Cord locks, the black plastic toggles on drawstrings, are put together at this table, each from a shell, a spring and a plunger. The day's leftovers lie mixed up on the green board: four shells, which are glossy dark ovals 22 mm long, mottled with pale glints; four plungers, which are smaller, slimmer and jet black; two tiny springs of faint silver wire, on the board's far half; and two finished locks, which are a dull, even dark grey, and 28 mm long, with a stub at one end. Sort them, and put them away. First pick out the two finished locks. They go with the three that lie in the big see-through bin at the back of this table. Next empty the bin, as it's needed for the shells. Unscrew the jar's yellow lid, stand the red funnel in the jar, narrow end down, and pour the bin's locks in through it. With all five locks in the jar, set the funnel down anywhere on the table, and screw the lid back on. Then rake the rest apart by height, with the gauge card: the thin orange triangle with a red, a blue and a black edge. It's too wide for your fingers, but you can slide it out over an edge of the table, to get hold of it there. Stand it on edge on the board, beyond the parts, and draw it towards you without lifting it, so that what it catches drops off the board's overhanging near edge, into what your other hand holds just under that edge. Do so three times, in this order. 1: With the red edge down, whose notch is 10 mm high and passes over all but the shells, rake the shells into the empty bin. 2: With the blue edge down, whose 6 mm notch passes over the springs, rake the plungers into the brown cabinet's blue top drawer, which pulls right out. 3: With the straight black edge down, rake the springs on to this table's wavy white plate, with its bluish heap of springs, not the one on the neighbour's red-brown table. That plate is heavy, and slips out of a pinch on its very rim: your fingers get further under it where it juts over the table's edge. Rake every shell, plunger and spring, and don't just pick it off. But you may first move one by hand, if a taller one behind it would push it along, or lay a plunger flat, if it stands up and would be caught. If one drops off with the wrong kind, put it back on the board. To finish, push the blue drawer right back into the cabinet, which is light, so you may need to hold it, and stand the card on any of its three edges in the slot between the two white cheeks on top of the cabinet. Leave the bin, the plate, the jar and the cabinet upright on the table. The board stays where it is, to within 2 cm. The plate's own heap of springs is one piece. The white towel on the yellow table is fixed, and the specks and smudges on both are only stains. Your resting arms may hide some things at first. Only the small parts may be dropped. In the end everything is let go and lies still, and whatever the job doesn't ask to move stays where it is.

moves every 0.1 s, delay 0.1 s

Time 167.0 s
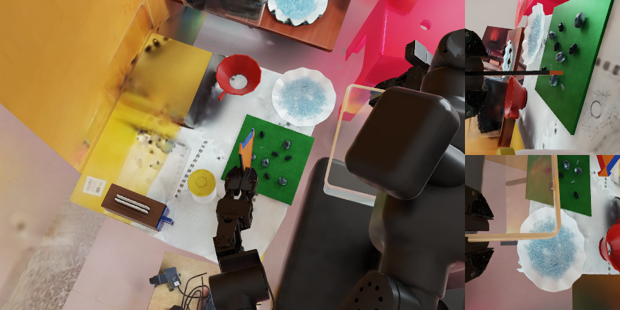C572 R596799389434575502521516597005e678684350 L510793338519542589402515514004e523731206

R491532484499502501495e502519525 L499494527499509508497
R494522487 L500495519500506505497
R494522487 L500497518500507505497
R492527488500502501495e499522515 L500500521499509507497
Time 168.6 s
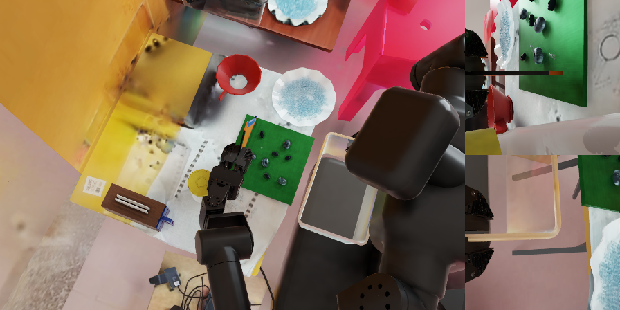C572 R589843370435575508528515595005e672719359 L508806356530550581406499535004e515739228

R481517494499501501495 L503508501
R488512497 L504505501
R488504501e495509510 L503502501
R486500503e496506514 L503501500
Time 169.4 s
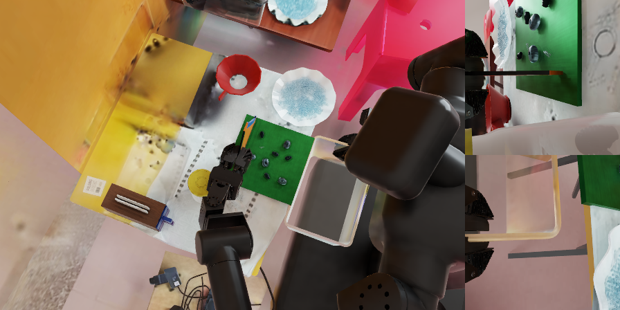C572 R580849370435575508529516594005e668727364 L508808356530549582406498535004e516740229

R489498504 L503501499
R488498504 L503501499
R491498503e497503508 L503501499
R494498503e498502507 L504501500
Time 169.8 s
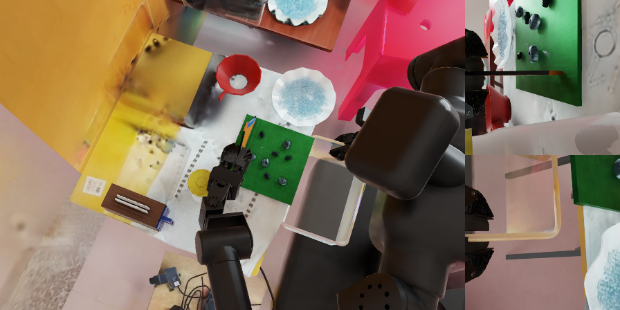C572 R578849371435575508529516594005e667728365 L508808356530549582406498535004e516740229

R496498500 L504501500
R496499499 L503501499
R496499499 L503501499
R496498500 L503501500
R497498500 L503501500
R497499500 L503501499
R497499500 L503501499
R497499500 L503501500
R496498500 L503501500
R496498500 L503501499
R497498500 L503501499
R497499500 L503501500
R497499500 L503501500
R497499500 L512501496
R498499500 L522501492
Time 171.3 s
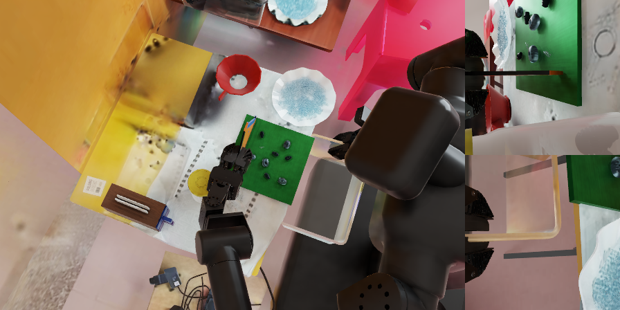C572 R577849371434575508529516594005e666728366 L509808356530549582406498535004e516740228

R498499500 L527501490
R498499500 L526502490
R498499500 L526502490
L526502490
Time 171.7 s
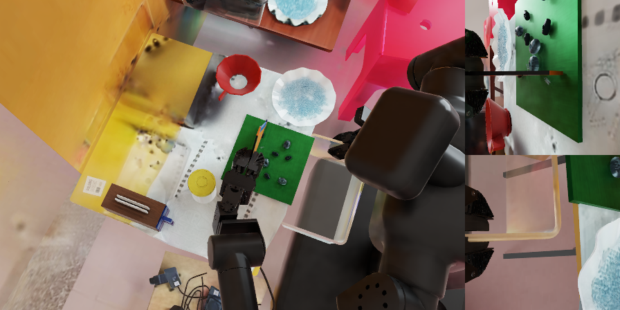C572 R577849371434575508529516594005e666728366 L518808353530549582406498535004e518740224

L526502488
L525502486
L523502486
L519502488
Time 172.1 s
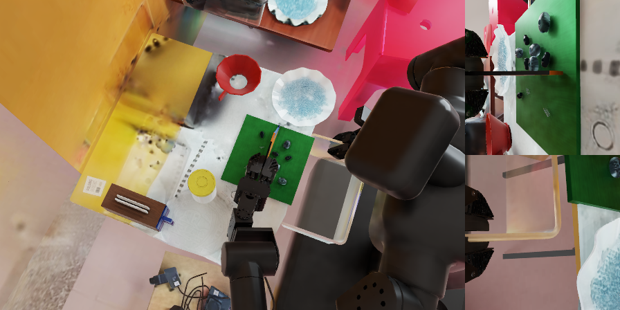C572 R576849371434575508529516594005e666728366 L526808349530549582406498535004e521739218

L516502490
L510502494
L509502495
L509502494
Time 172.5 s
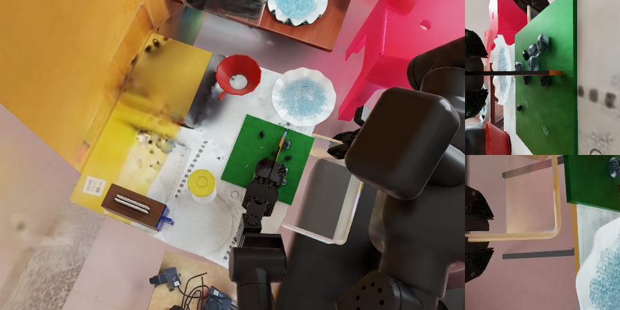C572 R576848371434575508529516594005e666728366 L531808346530549582407498535004e522739215

L510502494
L510502494
L510502494
L509502494
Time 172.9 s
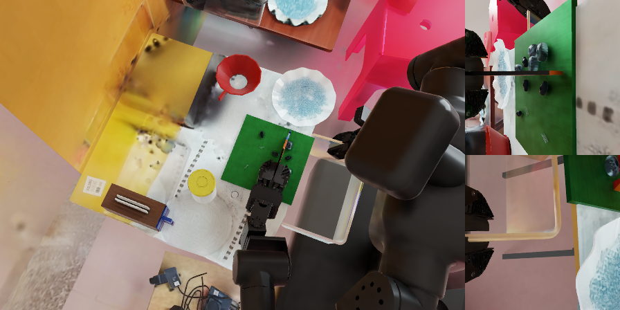C572 R576848371434575508529516594005e666728366 L534808344530549582406498535004e523739214

L507502496
L505502497
L504502498
L503502498
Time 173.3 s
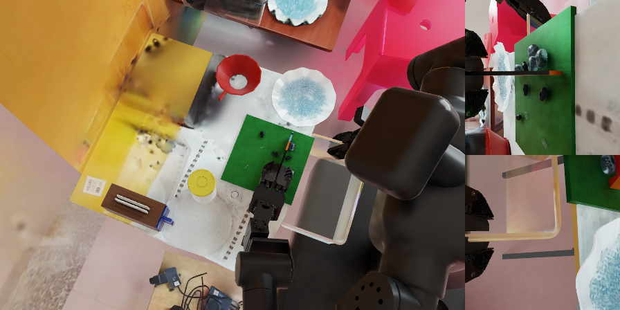C572 R576848371434575508529516594005e666728366 L535808343530549582407498536004e524738213

L503502498
L503502498
L503502498
L503502498
L503501499
L502501499
L501501499
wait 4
L509501496
L518501492
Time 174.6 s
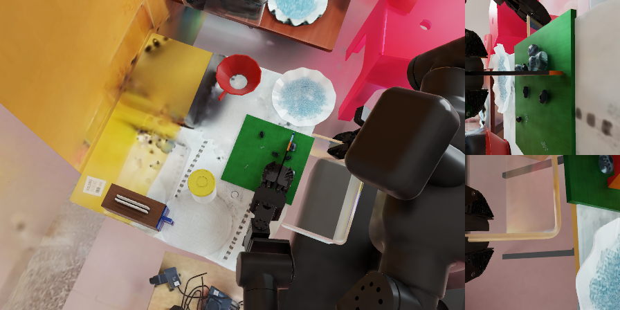C572 R576848371434575508529516594005e666728366 L536808343530549582407498536004e524738212

L522501491
L519501493
L515501495
L509501497
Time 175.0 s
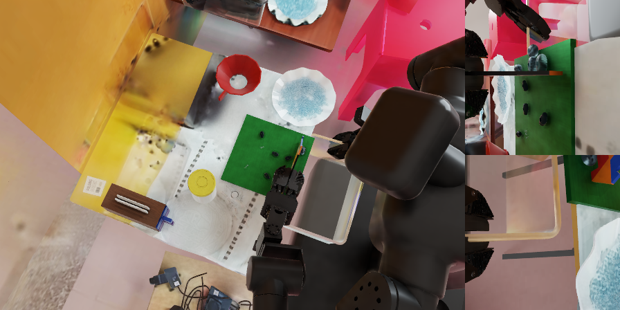C572 R576848371434575508529516594005e666728366 L543808340530549582407498536004e526738210

L508501497
L508501497
L509501496
L508501496
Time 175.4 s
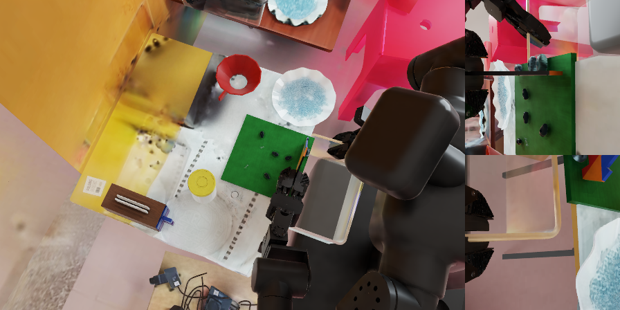C572 R576848371434575508529516594005e666728366 L546808339530549582407498536004e527738208

L508500497
L508500497
L505500498
hold
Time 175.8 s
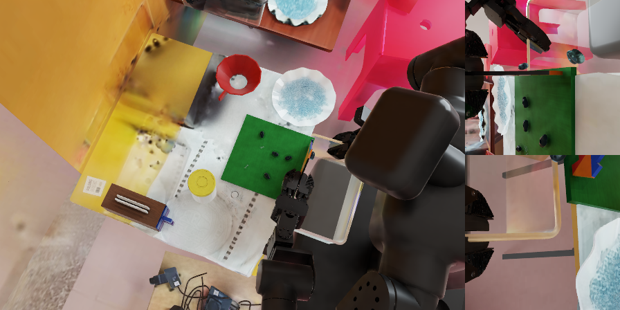C572 R576848371434575508529516594005e666728366 L549808338530549581407498536004e528738207

hold
hold
hold
hold
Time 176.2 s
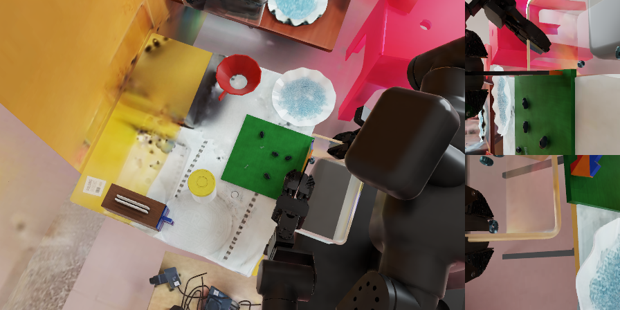C572 R576848371434575508529516594005e666728366 L549808338530549581407498536004e528738207

hold
hold
R514498495 L496486497499499499497
R528496490 L493472493499498498497
R540498487 L488461495500498498497
